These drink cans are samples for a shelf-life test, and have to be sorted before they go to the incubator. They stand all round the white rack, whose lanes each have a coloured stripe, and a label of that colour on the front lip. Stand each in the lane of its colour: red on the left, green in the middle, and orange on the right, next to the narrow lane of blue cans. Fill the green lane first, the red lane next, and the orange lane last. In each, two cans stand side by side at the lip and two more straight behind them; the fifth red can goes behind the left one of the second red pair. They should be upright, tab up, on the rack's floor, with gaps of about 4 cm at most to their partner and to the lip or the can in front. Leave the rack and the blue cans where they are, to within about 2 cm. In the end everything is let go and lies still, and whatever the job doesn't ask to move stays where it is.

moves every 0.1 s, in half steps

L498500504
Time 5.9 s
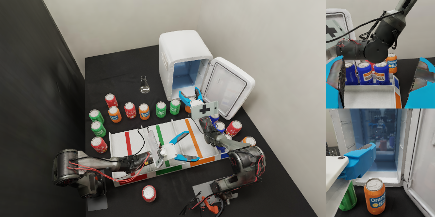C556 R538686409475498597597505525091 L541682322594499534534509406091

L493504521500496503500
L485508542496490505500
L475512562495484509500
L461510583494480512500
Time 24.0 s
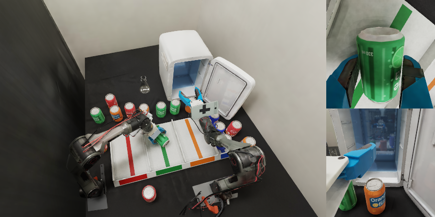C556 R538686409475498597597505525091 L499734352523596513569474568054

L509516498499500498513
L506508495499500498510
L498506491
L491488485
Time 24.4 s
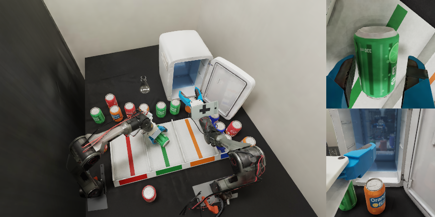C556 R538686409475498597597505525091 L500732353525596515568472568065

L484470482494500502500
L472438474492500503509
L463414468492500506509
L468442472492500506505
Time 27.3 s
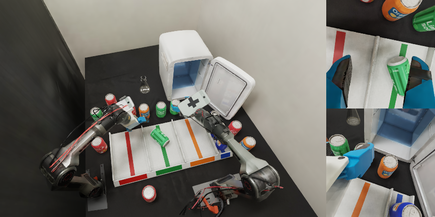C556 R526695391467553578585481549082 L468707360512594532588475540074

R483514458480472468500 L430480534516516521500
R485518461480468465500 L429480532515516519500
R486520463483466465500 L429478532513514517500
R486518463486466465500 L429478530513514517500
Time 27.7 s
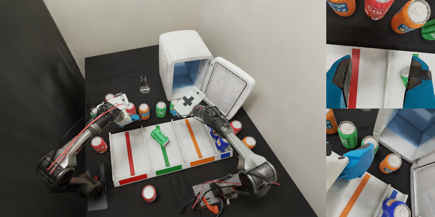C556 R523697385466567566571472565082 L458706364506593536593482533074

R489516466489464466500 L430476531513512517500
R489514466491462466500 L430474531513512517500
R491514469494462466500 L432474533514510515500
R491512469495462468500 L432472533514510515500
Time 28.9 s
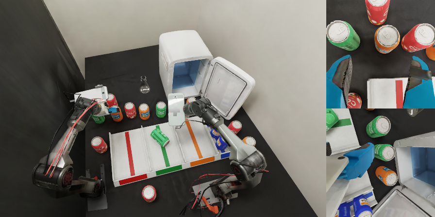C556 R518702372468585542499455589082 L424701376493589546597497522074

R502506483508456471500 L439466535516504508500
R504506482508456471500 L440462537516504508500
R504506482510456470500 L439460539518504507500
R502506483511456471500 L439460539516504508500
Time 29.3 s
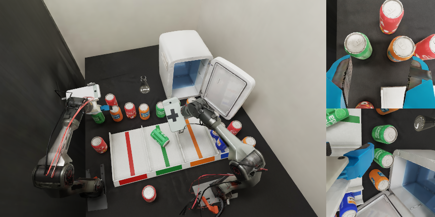C556 R517704369471588538471454584082 L414699380490586549598499522074

R501504484512456473500 L441460541516504508500
R502504486512456473500 L441462541517504509500
R503506485510458474500 L441468541516504508500
R505506484510460477500 L445470537515504509500
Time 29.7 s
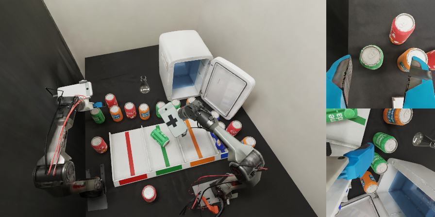C556 R515704366472589537447454571082 L404696384488583554598500522074

R509506485508470481500 L457472533513502507500
R510506487508474484500 L465472530512502506500
R510500490509478485500 L469474529512502506500
R509496493509480488500 L472474526511504507500
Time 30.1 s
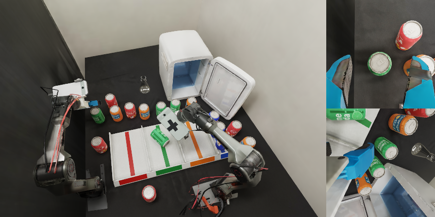C556 R515706364473590535434456561082 L399695386487582556598501521074

R508494494507482489500 L476474524509502505500
R508494497508484491500 L478476524509502505500
R508494497507486492500 L480476523509502505500
R505496494509478488500 L485478519509502505500
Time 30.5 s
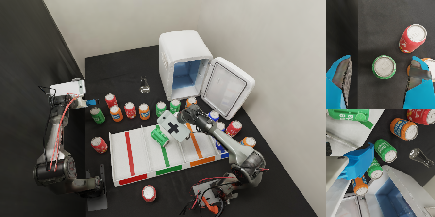C556 R515706363474590535428457555082 L396694388486581557598502521074

R503494490513468485500 L491478517508502504500
R504494492512472486500 L495478516508502504500
R506494498508482491500 L497480515508502504500
R505492504508492497500 L495480516508502504500
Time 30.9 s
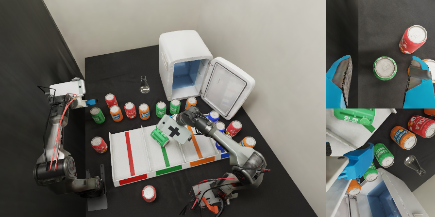C556 R514707361474590535420460544082 L395694388486580558598502521074

R508492504506496498500 L494480515507502502500
R506490505 L496484511505502504500
R506490505 L498488507
R505492504 L498496504
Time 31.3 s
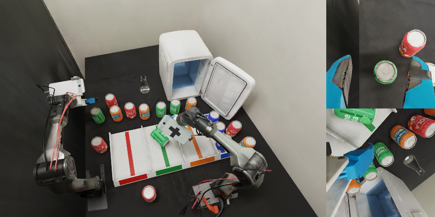C556 R515706362474590536419460542082 L395692390486579560598502520074

R504494502
hold
hold
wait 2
R498502494504486495500
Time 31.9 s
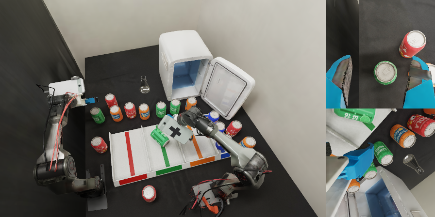C556 R515705362474589536418459541082 L395692390486579560598502520074

R493504488509472488500
R491506485513462485500
R489506483516458485500
R489504486517458487500
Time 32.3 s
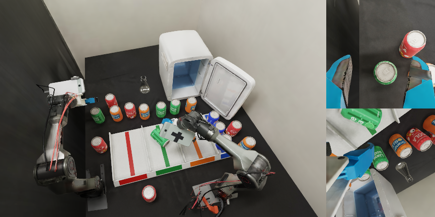C556 R514707359473589537409464521082 L395692390486579560598502520074

R489502486517456487500
R486502485520456487500
R485504484520456487500
R485506484520456490500
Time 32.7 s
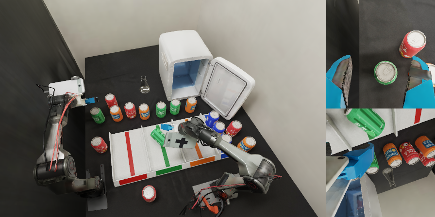C556 R513708356470587539405471494082 L395692390485579560598503520074

R485508484521458491500
R482508483521458491500
R481510482522458493500
R479514483524456494500
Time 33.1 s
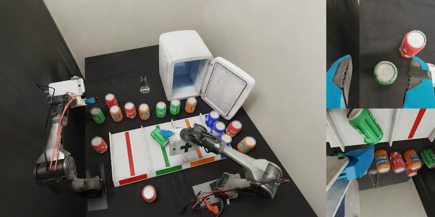C556 R511710352465585540408478467082 L395692390485579560598503520074

R481520482524456494500
R478526482525458496500
R478530482522464498500
R479524486516472501500
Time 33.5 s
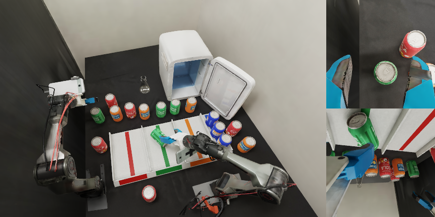C556 R510716349459581541418487445082 L395692390485579560598503520074

R483518491511480501500
R484514492508486504500
R484512492506490505500
R487512493505492504500
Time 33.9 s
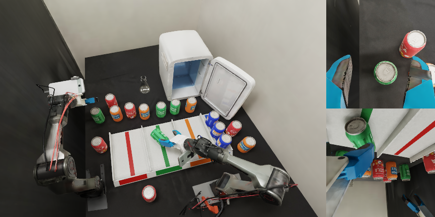C556 R508720348455579542423490437082 L395692390485579560598503520074

R488510494505492504500
R488510494504492505500
R489510496505492504500
R489506496502496503500
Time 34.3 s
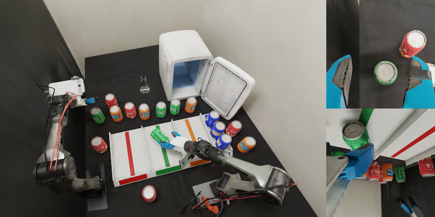C556 R507722346453578541427492432082 L395692390485579560598503520074

R493500501
R494496502
R494496502
R494496502
R494496502
R496496501
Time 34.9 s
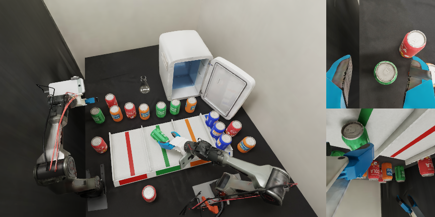C556 R507722346453578542427492432082 L395692390485579560598503520074

R497498502
hold
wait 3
R491516507
R481534515500496500500
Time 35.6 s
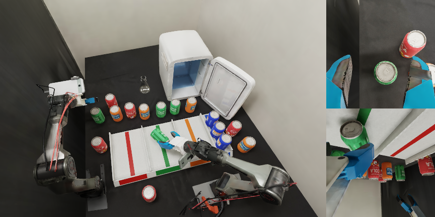C556 R506723347452577542427491432082 L395692390485579560598503520074

R474548522
R473556524
R477554523
R482548522
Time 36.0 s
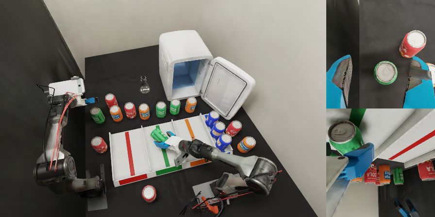C556 R500730351451577541429491430082 L395692390485579560598503520074

R489538519
R494530515
R497520512
R500516510
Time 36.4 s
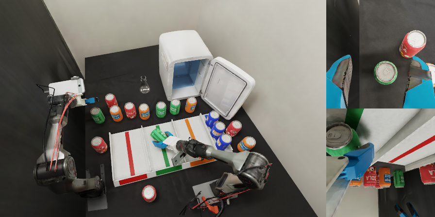C556 R498734352451577541429491430082 L395692390485579560598503520074

R502512509500502500460
R502508506500502500460
R502508503500500500461
R504506502500500500461
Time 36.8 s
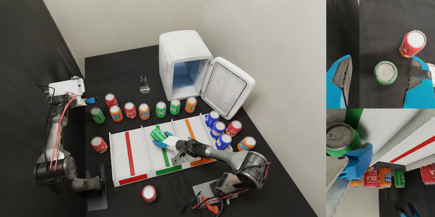C556 R498735353451577541429491430074 L395692390485579560598503520074

R505506504499500498461
R505508504
R504494505
R504482505500502500490
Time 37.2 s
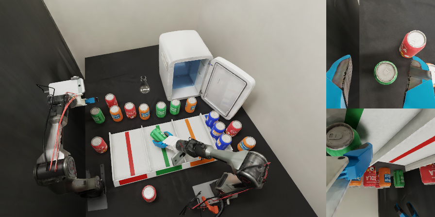C556 R498735353450577541429491430074 L395692390485579560598503520074

R502464503
R502444503
R502448503
R493450508505500506490
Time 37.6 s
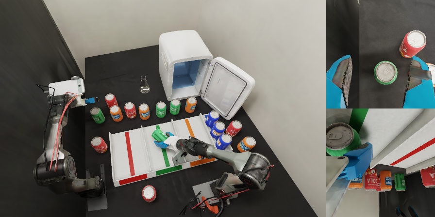C556 R500734351454580538428492431074 L395692390485579560598503520074

R485452514507500509490
R481452515509500511490
R481452515509500511490
R481452515507500512490
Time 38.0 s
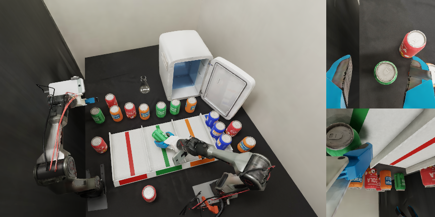C556 R500733351454580539428492431074 L395692390485579560598503520074

R483458513506500511490
R486468511505500506490
R491480507
R497492502
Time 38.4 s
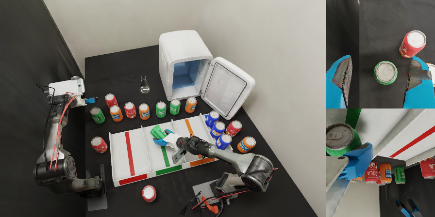C556 R498728353451577541428490431074 L395692390485579560598503520074

hold
hold
hold
hold
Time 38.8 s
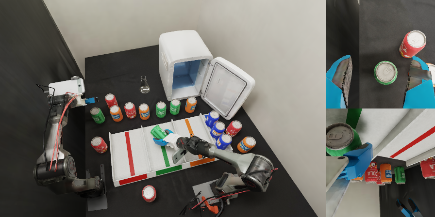C556 R499728353451577541428491431074 L395692390485579560598503520074

hold
hold
R500496500489512506490
R502490499476522511490
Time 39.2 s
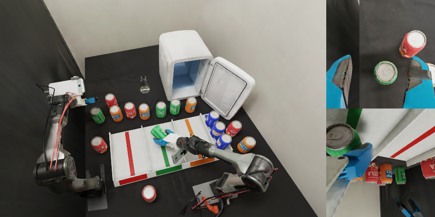C556 R499728353452578540427489433074 L395692390485579560598503520074

R498490491466530511490
R495494484460532513490
R497500480457534510490
R500510474456532509490
